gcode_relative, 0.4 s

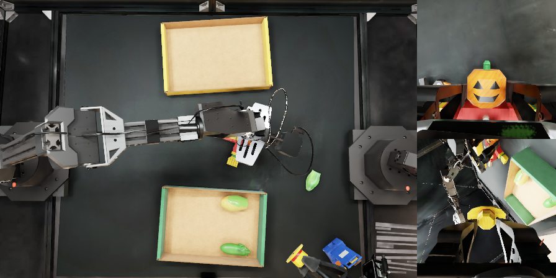R -200 -191 212, 62 73 -30, -55 13 -82, 28. L 63 -117 19, -8 -24 -97, -95 31 0, 42. Camera 1 3 847, 7 0 -100, 1 -100 0

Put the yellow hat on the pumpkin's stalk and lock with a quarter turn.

T1 G91 G1 X0.0 Y0.0 Z0.0 A0.0 B0.0 C0.0 S17.5
T2 G91 G1 X0.2 Y-1.2 Z4.5 A-0.1 B0.0 C0.0 S30.2
